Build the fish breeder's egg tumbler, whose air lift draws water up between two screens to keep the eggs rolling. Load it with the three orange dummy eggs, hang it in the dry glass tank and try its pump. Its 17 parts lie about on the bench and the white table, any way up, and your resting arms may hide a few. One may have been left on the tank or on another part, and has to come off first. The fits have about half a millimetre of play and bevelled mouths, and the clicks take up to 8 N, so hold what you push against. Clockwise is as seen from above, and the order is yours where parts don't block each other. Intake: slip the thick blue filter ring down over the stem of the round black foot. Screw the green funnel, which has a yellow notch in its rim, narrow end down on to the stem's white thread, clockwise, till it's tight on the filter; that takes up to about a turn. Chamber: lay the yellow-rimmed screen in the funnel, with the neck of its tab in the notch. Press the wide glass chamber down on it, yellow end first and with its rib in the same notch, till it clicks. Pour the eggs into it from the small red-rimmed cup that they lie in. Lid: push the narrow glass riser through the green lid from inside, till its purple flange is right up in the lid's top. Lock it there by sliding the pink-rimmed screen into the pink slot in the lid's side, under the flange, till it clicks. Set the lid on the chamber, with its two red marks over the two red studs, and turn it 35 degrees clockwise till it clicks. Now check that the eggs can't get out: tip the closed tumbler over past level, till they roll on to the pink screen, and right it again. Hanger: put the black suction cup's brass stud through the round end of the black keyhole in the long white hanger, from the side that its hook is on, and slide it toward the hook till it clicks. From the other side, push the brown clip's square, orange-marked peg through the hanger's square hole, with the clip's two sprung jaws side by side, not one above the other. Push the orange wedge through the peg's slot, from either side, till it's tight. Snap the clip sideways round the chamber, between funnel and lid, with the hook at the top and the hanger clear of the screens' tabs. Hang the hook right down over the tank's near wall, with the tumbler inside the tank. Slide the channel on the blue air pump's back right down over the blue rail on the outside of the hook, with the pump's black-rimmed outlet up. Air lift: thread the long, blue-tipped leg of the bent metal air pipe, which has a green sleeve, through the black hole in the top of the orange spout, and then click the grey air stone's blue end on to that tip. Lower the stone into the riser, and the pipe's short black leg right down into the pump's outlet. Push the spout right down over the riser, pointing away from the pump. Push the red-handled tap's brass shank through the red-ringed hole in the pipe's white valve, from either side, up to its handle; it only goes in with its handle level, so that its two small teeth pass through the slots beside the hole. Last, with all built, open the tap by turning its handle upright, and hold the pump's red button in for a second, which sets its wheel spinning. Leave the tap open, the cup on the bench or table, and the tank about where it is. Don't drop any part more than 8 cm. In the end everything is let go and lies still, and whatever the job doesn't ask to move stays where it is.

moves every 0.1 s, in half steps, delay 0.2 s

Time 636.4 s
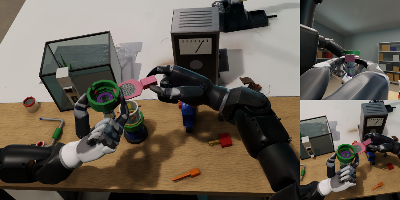C550 R486617355424447463457498590017e544638293 L459614344515413546599509486061e371632326

R504490498
R504490495
R507496492
R506500490
R505506493
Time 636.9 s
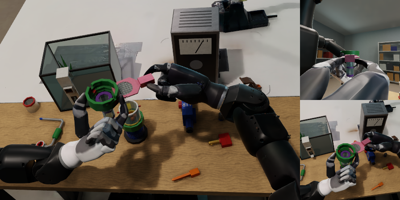C550 R485616355423448463457499590017e544637293 L459613344514413546599508486061e371632326

R503510494
R502504499
R500500504
R499498503
hold
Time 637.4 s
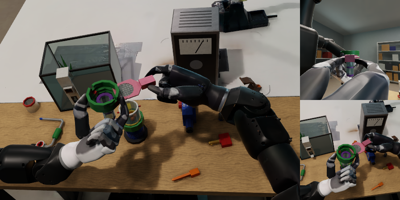C550 R486617355423447464458499591017e545638292 L459614344515413546599509485061e371632326

hold
hold
R501498497502504499490
R500498496503506496490
R500498491502508495490
R499500489502508495490
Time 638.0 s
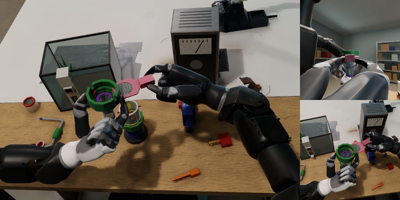C550 R485616355422448465460498592017e545638292 L459614344514413546599508486061e371632326

R495502491499500503490
R493506495497492508490
R488504495499490503490
R486498494503494496490
R485494492504498491490
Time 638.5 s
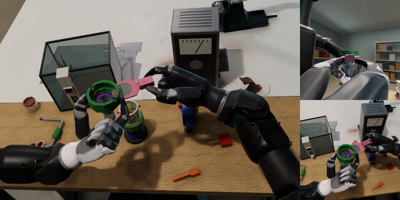C550 R485617354422447466461499592017e545639291 L459614344515413547598509485061e371632326

R485496490504500491490
R487500489501500497490
R487504489498498505490
R487504489
R487504489
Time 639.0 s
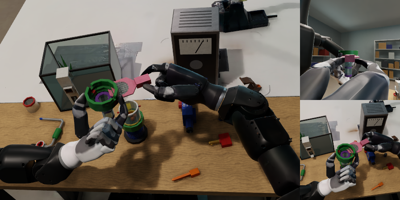C550 R483615354420450467462498593017e546638291 L458613344514412546599508486061e371632326

R490502489
R490502489
R490502489
R490502489
R491500491
R491500491
R491500491
R491500491
R491500491
R491500491
R491500491
R494502492
R495504491500494500490
R497504490
R497504490500498500490
R493502488
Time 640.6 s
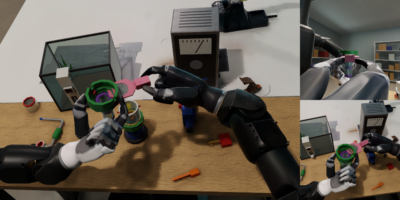C550 R483616354421448467462499592017e545640291 L459614344514413546599509485061e371632326

R491502487
R487504489498492505490
R484504490497486511490
R481502490501488502490
R482498487506492490490
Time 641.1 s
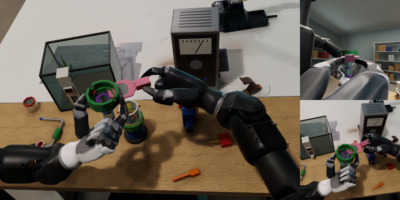C550 R483617354424444467461499592017e544640290 L459614344514413546599508485061e371632326

R480496483507496487490
R479498482505496488490
R479504482501494497490
R478508480497494504490 L504502498
R478506480497492504490 L504502500
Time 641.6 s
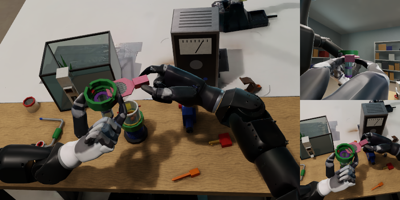C550 R483616354421448467462498593017e544639291 L458613344513412546599507486061e370632326

R479506482501492502490 L504502500
R479504482502492499490 L504502500
R479504482502492499490 L504502500
R479502482502492499490 L506502499
R479502482502492499490 L506502499
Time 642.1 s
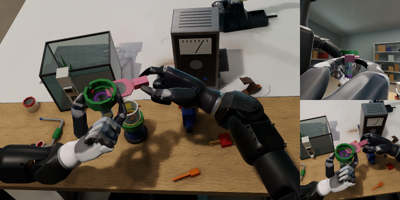C550 R482616354422446468463499593017e544640291 L458613344513412547599507486061e370632326

R479502482502492499490 L504502500
R479502482502492499490 L504502500
R479502482502492499490 L506502499
R479502482502492499490 L506502499
R479502482502492499490 L504502500
R479502482502490499490 L506502499
R481502481502490499490 L506502499
R482502482503492496490 L502502499
R485504485502494495490 L502500499
R489504488503494492490
R493504490502494490490
R489506492500488496490
R485508492497482504490
R482504491499486503490
R478500489502490495490
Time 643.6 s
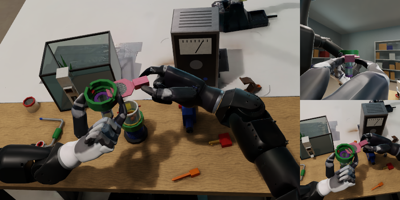C550 R482617354423447465459500591017e544639292 L458614344514413547599508486061e370632326

R478498484504494491490
R477498483505496488490
R477502483503496496490 L503500496
R476508481499494503490 L504502495
R477508483499492503490 L506502495
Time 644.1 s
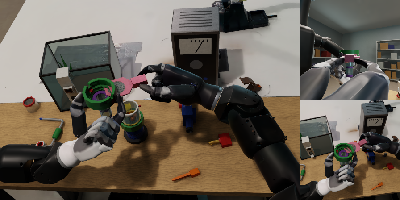C550 R482616355421449465460500592017e544638293 L457613345513413547599507487061e370632326

R479506482500492500490 L506502495
R479504482502492499490 L506502495
R479504482502492499490 L506502495
R479504482502492499490 L506502495
R479504482502492499490 L506502495
R479504482502492499490 L506502495
R479504482502492499490 L506502495
R479504482501492497490 L506502495
R479504482501492497490 L506502495
R479504482502492499490 L506504495
R479504482501490497490 L507502496
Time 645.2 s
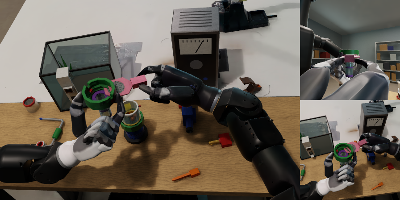C550 R481616355422447466461500592017e543639292 L457613345513413547599507487061e370632326

R479504482501490497490 L507502496
R481504485501490497490 L504502498500500500490
R483506484501490497490 L502500499
R487506489501488497490
R490506489501488497490
R492504493501490497490
R495502494501490497490
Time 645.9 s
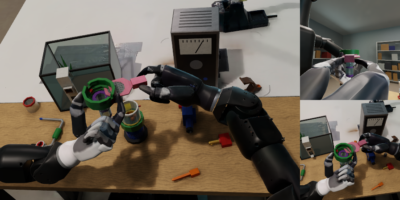C550 R481616355423448465458500591017e543638293 L457613345513413547599508487061e370632326

R495502491502496495490
R494500489501504493490
R492504489501502497490
R487508489499496503490 L501504497
R484510490497488506490
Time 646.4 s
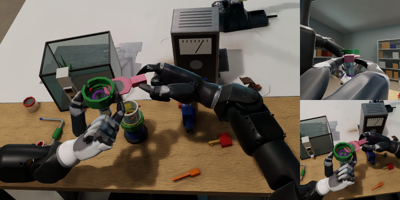C550 R481616355422449464458500591017e544637294 L457613345512412547599507487061e370632326

R480508492497482511490
R479502491502486499490
R477496487506494486490
R478496484508498485490
R477502483505498488490 L504500498
